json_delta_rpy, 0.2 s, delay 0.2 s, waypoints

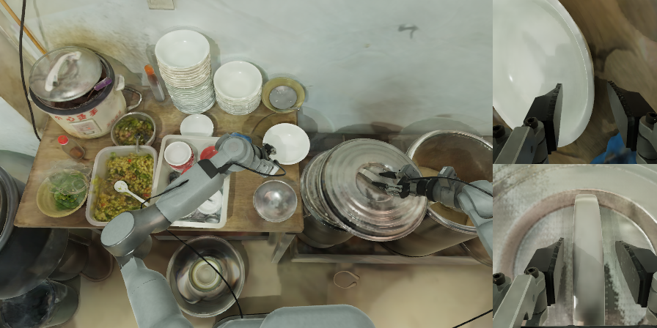R 493 -360 108, 48 52 -70, 74 -67 0, 43. L 607 -15 64, 39 -39 -83, -59 59 -55, 34. Camera 103 88 1095, 42 -1 -91, -3 -100 0

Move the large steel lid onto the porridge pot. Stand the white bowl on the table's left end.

{"right": {"position": {"x": 1.2, "y": 3.8, "z": -10.9}, "rotation": {"roll": 0.4, "pitch": 0.2, "yaw": -0.4}, "grip": 0.37}, "left": {"position": {"x": 3.2, "y": -2.0, "z": -13.5}, "rotation": {"roll": 0.4, "pitch": 0.2, "yaw": 0.3}, "grip": 0.28}}
